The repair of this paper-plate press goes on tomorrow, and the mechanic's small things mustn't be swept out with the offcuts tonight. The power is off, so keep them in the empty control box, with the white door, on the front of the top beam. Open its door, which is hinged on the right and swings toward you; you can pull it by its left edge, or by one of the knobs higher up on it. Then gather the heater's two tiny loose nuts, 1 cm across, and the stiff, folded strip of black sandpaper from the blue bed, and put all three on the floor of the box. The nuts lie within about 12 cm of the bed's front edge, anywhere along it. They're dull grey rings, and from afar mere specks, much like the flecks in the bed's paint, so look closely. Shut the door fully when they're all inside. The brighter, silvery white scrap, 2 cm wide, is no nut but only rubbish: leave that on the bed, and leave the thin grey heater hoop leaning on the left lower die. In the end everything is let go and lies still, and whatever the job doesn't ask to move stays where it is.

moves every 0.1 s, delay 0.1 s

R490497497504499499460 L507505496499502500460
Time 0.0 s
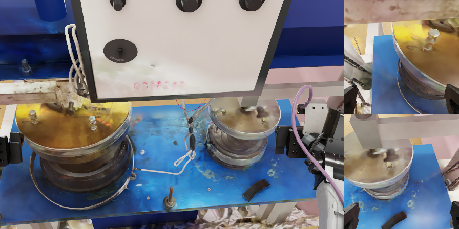C548 R584668389497555583600500504090 L408668376498556583600499503090

R480495493509498498460 L515509492498503501460
R469489488514496497471 L523515488497504501460
R465481486518496497491 L526518485496505501475
R472478490518498498500 L521518486496502501484
R476475491518500499500 L520519487495501501500
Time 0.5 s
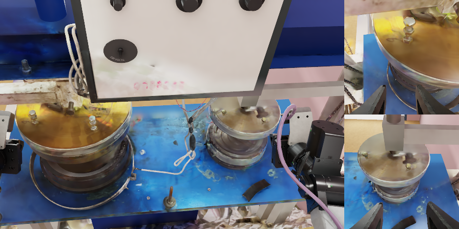C548 R572666384490545589599496514042 L417672373505557582600500494028

R478474491517501499500 L521521487495501501500
R481476491515502499500 L517519489496500501500
R483472489516502499500 L518520489496499501500
R485470489516503499500 L520520490497499502500
R491474491513504500500 L516516492497498502500
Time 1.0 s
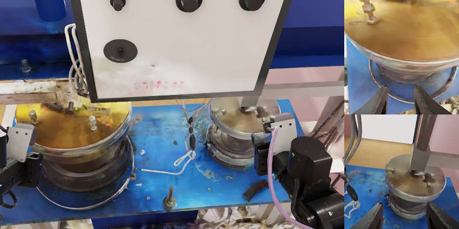C548 R559658378480527594597490523042 L428678369512561579599501485026

R492471491514505500500 L513516494498497502500
R491468490514505500500 L513515495499496501500
R490469490514504501500 L513516496499497501500
R491465490514504501500 L515514497500497501500
R493461491515505500500 L515511500501496500500
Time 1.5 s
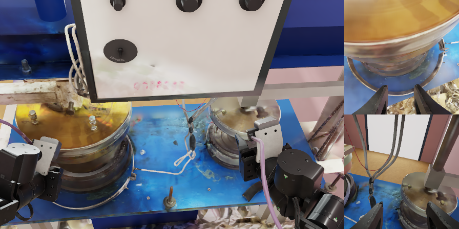C548 R548650372473514595595485529042 L439685365516565575598502478026

R488458489515503499500 L518513500501497501500
R484454489516502500500 L518515501500497501500
R486451490516502500500 L518514503500496501500
R486450489515502501500 L518514503501496500500
R495460493511503502500 L511508504502496499500
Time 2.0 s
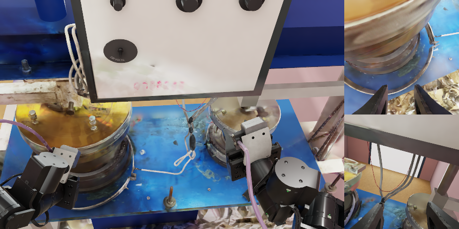C548 R538638367468498595592477531042 L449692364518567572596503474026

R493459493511502502500 L511509504502496499500
R490458492512501502500 L515509504502497499500
R483453490513499501500 L521513504501499500500
R488463492510499501500 L514511504
R489461493510500501500 L513511505
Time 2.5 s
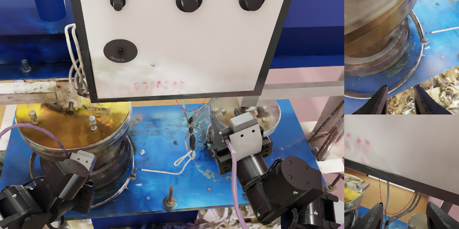C548 R530626364466486593591472530042 L457697364519569570596503471026

R488458492511499502500 L515510505502498499500
R481452490513497502500 L521514504502500500500
R487463492510498501500 L514511504
R486463492511498501500 L514510505502499500500
R484459491512497501500 L516510507502499499500
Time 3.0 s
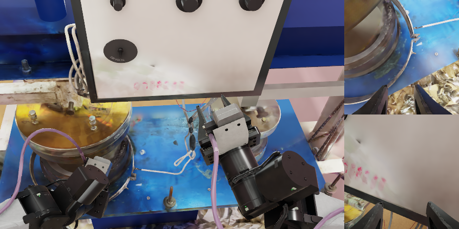C548 R523615361464476590590467527042 L464703364520571568595503469026

R478452491513495501500 L521515507501500500500
R483462492511495501500 L515512505
R481464492512495500500 L515512506501499499500
R477464493513496499500 L516512507501499499500
R475454493514496501500 L521517508500500500500
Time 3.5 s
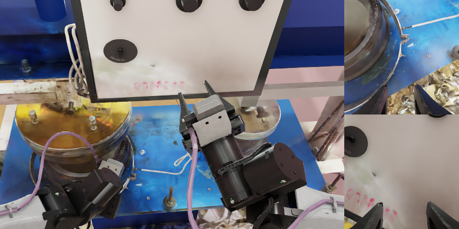C548 R513605360461467586589462526042 L471708366522571567594503466026

R483462494511496501500 L515512506
R483465495512497500500 L517510507501500498500
R481463496513497501500 L520509508501501497500
R474457497515497501500 L524515509
R480468498512497500500 L519510507500501498500
